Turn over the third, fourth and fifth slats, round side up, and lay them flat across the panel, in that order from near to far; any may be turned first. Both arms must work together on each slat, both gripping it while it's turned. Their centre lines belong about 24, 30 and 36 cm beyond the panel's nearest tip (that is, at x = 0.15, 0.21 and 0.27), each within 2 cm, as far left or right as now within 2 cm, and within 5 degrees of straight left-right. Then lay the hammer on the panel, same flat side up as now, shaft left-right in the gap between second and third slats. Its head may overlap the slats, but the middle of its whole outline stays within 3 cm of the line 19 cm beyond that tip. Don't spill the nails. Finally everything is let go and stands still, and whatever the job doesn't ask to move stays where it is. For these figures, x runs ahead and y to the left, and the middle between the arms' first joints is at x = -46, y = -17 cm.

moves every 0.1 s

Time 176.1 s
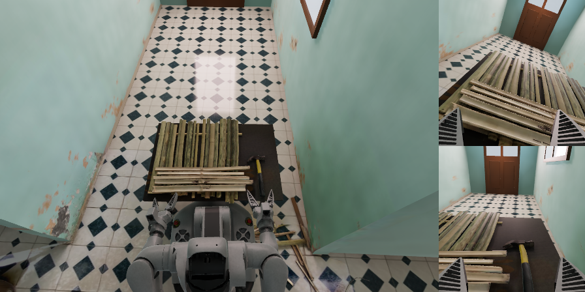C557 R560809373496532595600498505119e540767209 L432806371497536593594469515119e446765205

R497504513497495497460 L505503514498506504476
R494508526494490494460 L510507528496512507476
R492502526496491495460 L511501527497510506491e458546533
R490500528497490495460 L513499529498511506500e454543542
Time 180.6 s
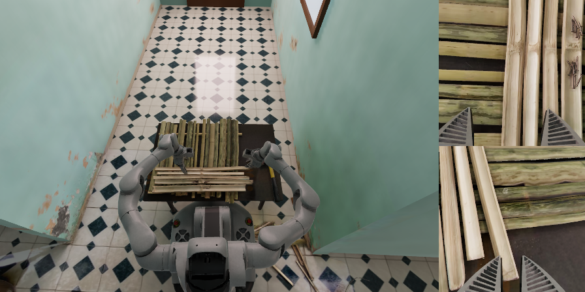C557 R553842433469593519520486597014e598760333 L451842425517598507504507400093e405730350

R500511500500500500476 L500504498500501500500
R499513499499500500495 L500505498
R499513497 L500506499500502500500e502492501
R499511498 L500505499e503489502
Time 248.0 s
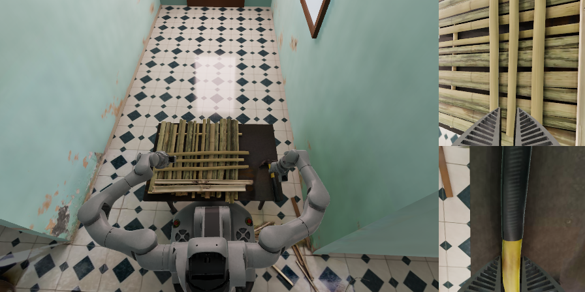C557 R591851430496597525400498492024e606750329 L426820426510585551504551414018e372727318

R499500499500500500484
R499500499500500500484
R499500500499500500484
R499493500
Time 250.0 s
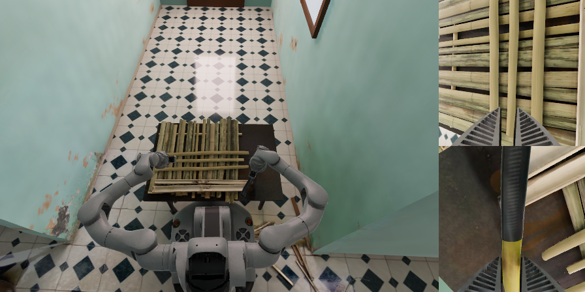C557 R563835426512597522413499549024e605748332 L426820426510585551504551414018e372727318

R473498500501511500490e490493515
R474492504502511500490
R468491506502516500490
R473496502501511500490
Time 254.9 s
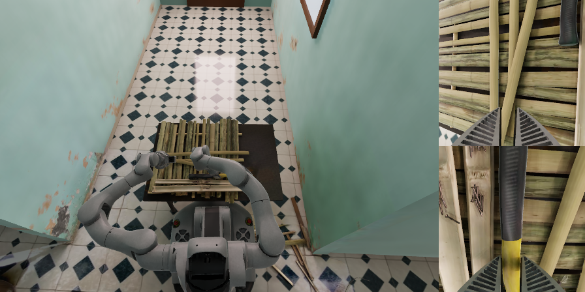C557 R509843416528596503498497600024e533738357 L426820426510585551504551414018e372727318

R500500500
hold
hold
hold
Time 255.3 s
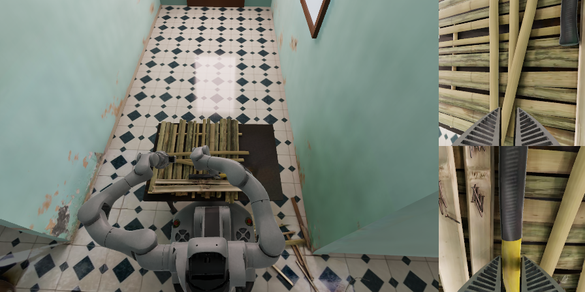C557 R509843416528596503498497600024e533737357 L426820426510585551504551414018e372727318

R500500500500501500517
R500500500500501500517
R500500499500500500514
R500501498
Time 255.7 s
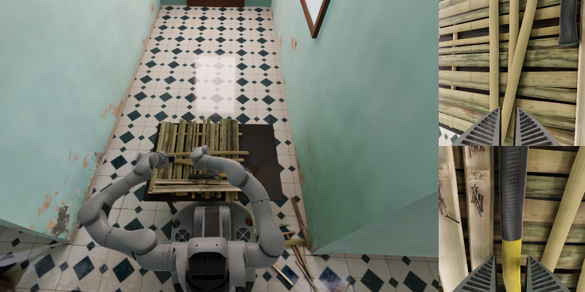C557 R509843416528596503498497600039e533737357 L426820426510585551504551414018e372727318

hold
hold
hold
R499495500
R499490500
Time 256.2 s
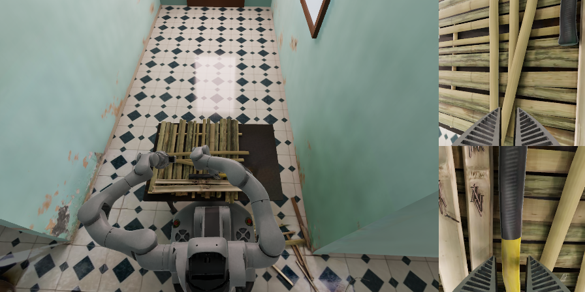C557 R509842416528596504498497600039e534735358 L426820426510585551504551414018e372727318

R501477499499500502500
R503467500499500504500
R510459503501501508500
R515456502501501511500
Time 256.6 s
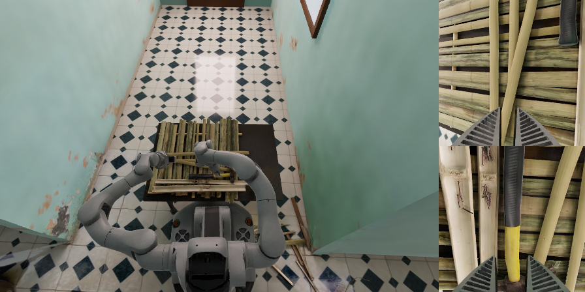C557 R509832415521598502498498600039e541727360 L426820426510585551504551414018e372727318

R522459504501501511500e555460498
R522464504501500511500e554467493
R514478504501500507500
R505492502
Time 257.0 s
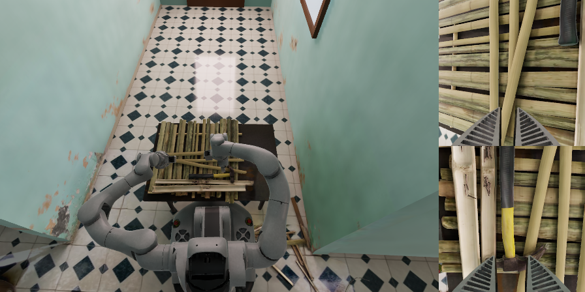C557 R516819416508600503499497600039e560715359 L426820426510585551504551414018e372727318

hold
hold
hold
hold
hold
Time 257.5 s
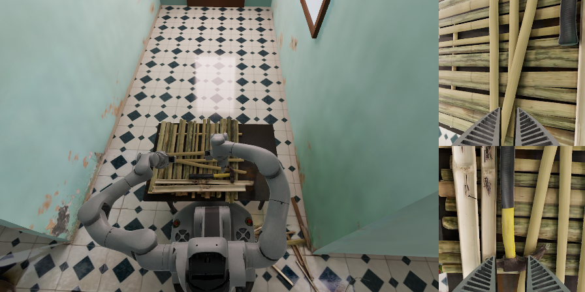C557 R516819416507600503499497600039e561715359 L426820426510585551504551414018e372727318

hold
hold
R492512500500499495516
R485525501500498490516
R490523497499498492509
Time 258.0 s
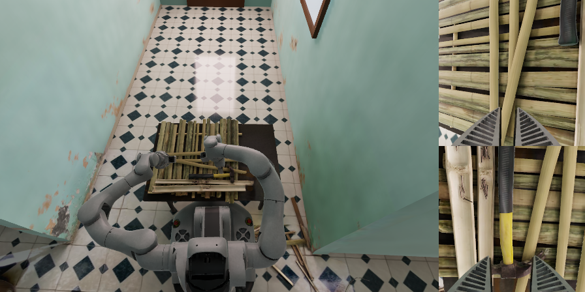C557 R512824417514599503497497600053e551719360 L426820426510585551504551414018e372727318

R490525496499499493500
R491529500500499491500
R488530497499499492500
R492518496499499496500
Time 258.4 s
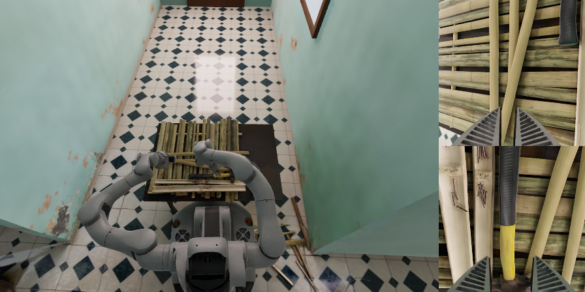C557 R509832417523597503496498600054e539726359 L426820426510585551504551414018e372727318

R497516497500499498492
R502518499500500499492
R503518499
R503515500e495506499
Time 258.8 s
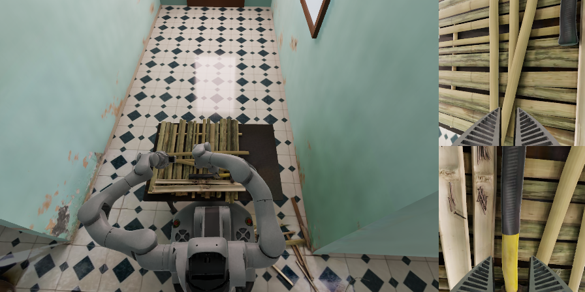C557 R508837416524597503496498600046e537730359 L426820426510585551504551414018e372727318

R502513500e495504499
R500506501
R501505500
R502507499
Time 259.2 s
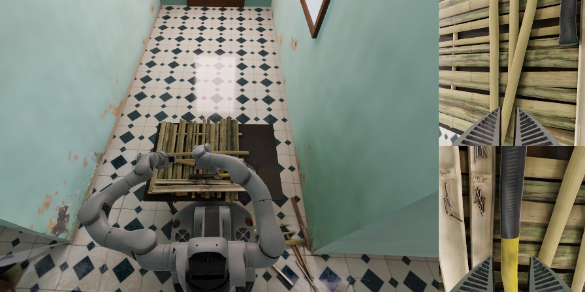C557 R508840417524597504496497600046e536731359 L426820426510585551504551414018e372727318

R502508499
R502508499
R502508499
R502508500
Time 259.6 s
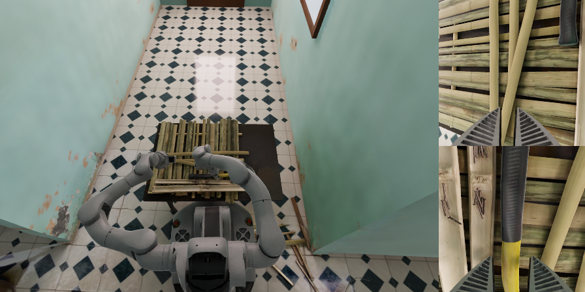C557 R508843416524597503496498600046e535733358 L426820426510585551504551414018e372727318

R502505500
R502503500
R502502500
R502502500
R502502500
R502501501
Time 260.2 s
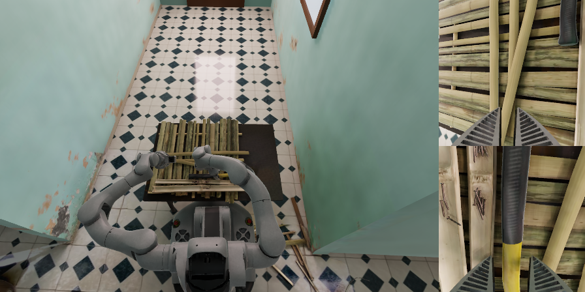C557 R508844416524597503496498600046e535733358 L426820426510585551504551414018e372727318

hold
hold
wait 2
R500500499500500500488
R500500499500500500488
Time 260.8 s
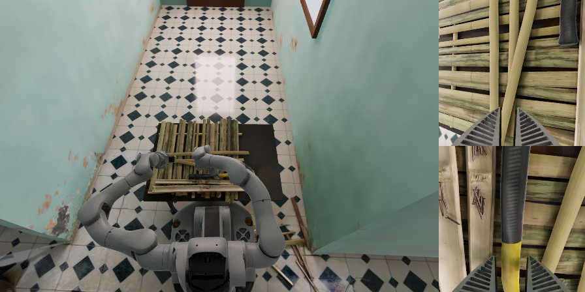C557 R508844416524597503495498600036e535734358 L426820426510585551504551414018e372727318

R500500500500500500469
R500499501500500500474
R500499500500500500484
R500500500500500500484
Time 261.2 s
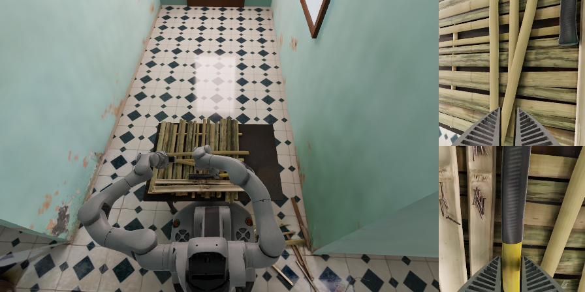C557 R508844416524597503495498600024e535733358 L426820426510585551504551414018e372727318

R500500500500500500484
R500494500
R500489500
R503481501 L514504502498501501524
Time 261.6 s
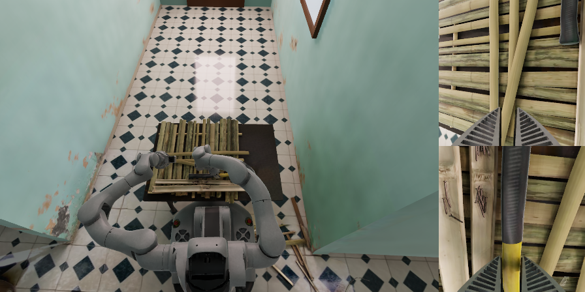C557 R509842416524597503495498600024e536732359 L426821426510586550504550414024e373727319

R505475501 L529508503495502501524
R504480502 L526505504496502500512
R512482502 L527504505496502501500
R520481501 L530508504495502502500
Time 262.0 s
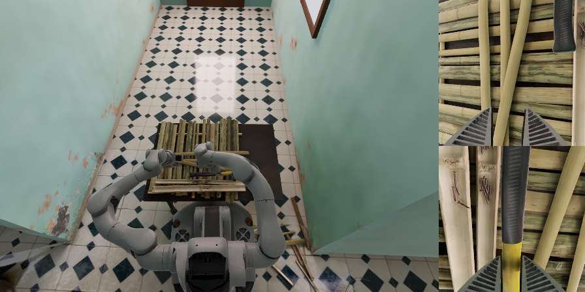C557 R512835416524597503495499600024e540725359 L436824426510590543501544410040e378729328

R516484503 L526503505497502500500
R521489503 L523503505497502500500
R530491501 L525508503495502501500
R531491503 L525506504496502501500
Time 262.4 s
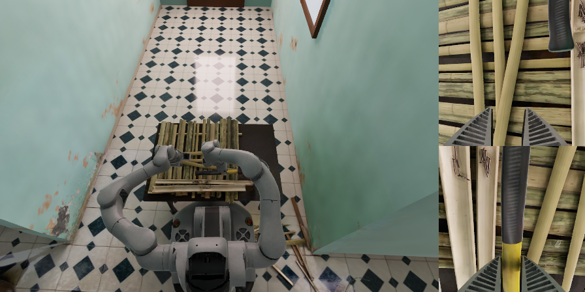C557 R521831416524597503495498600024e548720360 L445827426510592538498539408040e385730336

R531494503 L523505505496502501500e521490519
R533497502 L523507504495502501500e524488520
R533498502 L524500508497502500500
R532497502 L526504506497503500500
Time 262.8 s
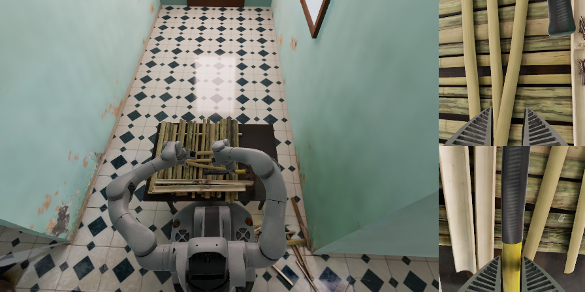C557 R533831416524597502496499600024e559717359 L453830428510594532496533406040e393728343

R535497503 L527510502495503501500
R529497503 L523508501495503501500e526490515
R524497503 L525508502495504501500e530488515
R523497503 L527505508496504501500
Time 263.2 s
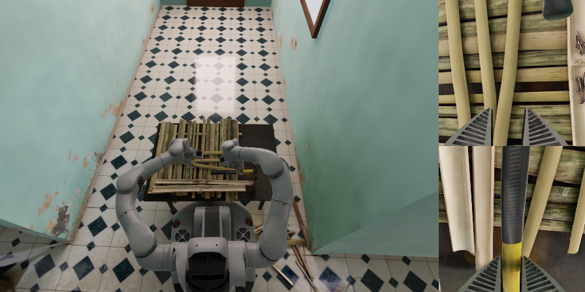C557 R545830416524597503495499600024e568714357 L461834428510597524493525403040e403726350

R518497503 L530508506494504501500
R510497503 L526510502494503501500
R505498503 L520506501496503500500
R503498503 L516506500496503500500e527490506
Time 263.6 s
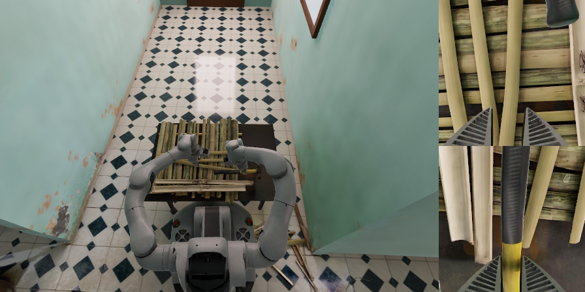C557 R551830417524597502496498600024e572713356 L469837429510598517489518402040e416726355

R500498503 L513506500496502501500e529489506
R500498502 L514497508499502501500
R500498502 L512500503498502500500
R500499502 L508502500
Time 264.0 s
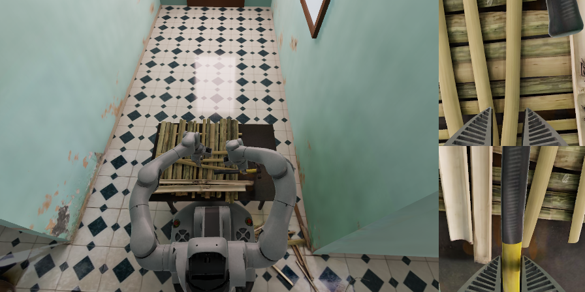C557 R551830417524597503495498600024e572713356 L473839430509599512487513402040e427723357

L506503499498502500500e517494501
L506503498497502500500e522493501
L508496506499502500500
L509498504498502501500
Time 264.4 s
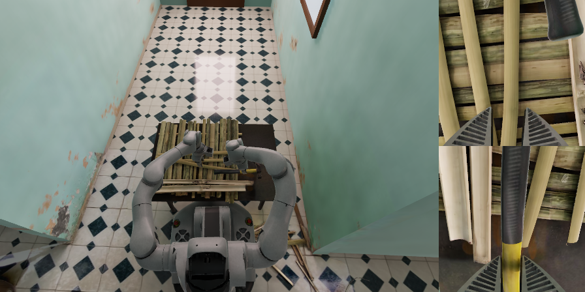C557 R551830417524597503495498600024e572713356 L475840429509599508485509402040e433722358

L508502500497502501500
L506502500
L502501500
L500501499
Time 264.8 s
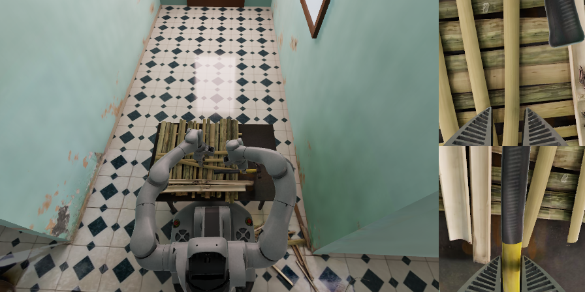C557 R551830417524597503496498600024e572713356 L477840429508599506484507402040e438723358

hold
hold
hold
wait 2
L500502500500500500496
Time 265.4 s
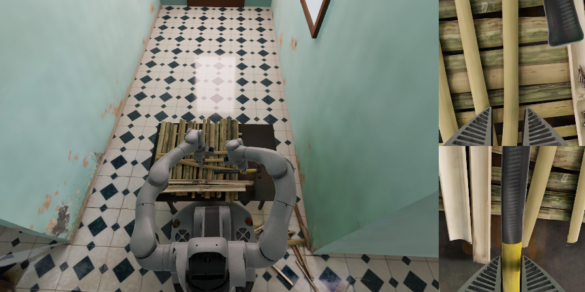C557 R551830417524597503496498600024e572713356 L476841429508600505484507402040e438723358

L500504499
L500506499
L500505500
L500505500
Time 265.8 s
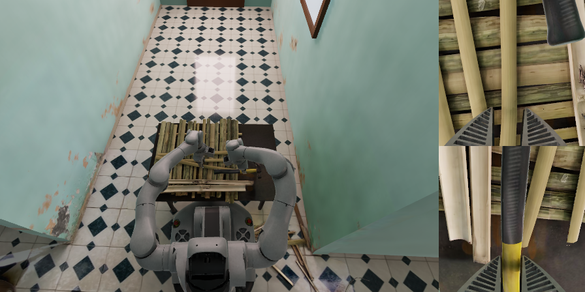C557 R551830417524597503496498600024e572713356 L476842429508600505484507402037e438724358

L500505501e507497499
L501506501e509497499
L504498504
L503500503
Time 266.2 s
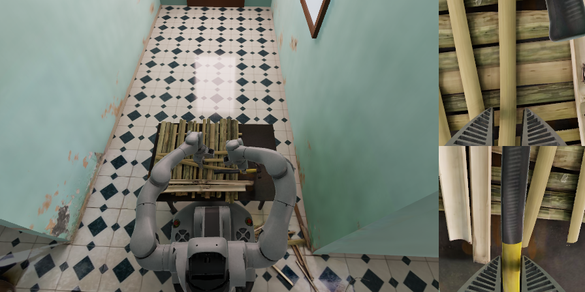C557 R551830417524597503495498600024e572713356 L476845428508600505484506402037e440724358

L502503502
L502505500
L502503500
L502503500
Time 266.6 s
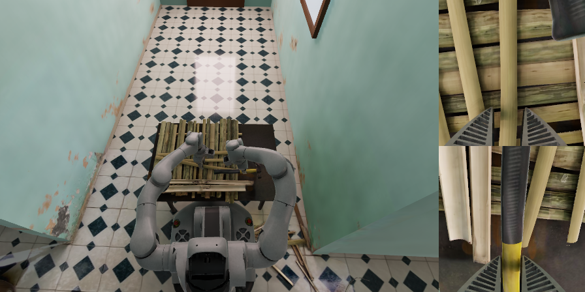C557 R551830417524597503495498600024e572713356 L476846429508600505484507402037e441725358

L502505500e508499499
L501504500e508498499
L504497504
L503499504
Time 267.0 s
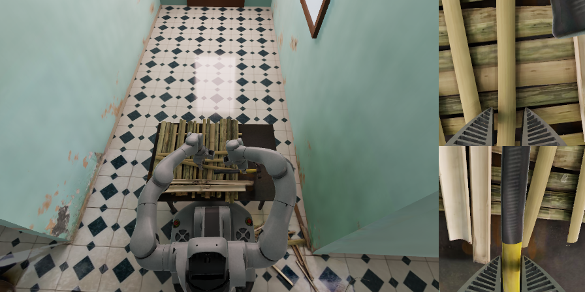C557 R551830417524597503495498600024e572713356 L476848429508600505484506402037e443725358

L503501502
L502502500
L502502500
L502502500
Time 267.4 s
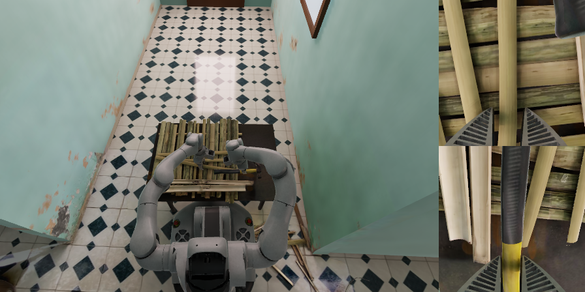C557 R551830417524597503495498600024e572713356 L476849429508600505484507402037e444726357

L502502501
L501502501
L501502500
L500500500
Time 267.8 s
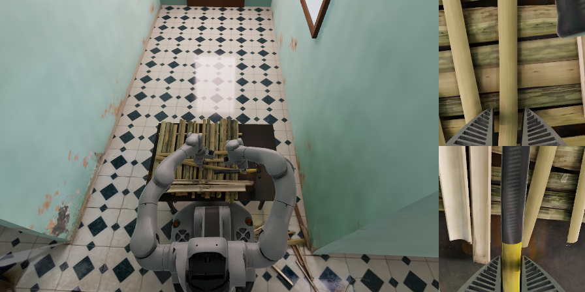C557 R551830417524597503495498600024e572713356 L476849429508600505484507402037e444726357

hold
L500499500
L500498500
L501497500
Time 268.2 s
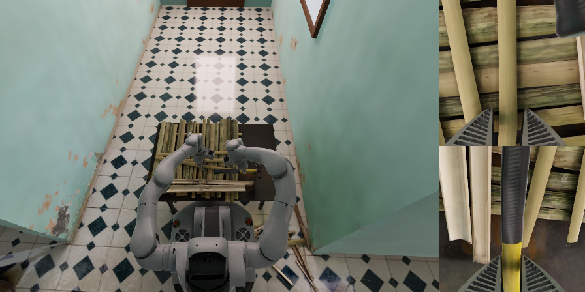C557 R551830417524597503495498600024e572713356 L476849429508600505483507402037e444726357

L501498501
L500498501
hold
hold
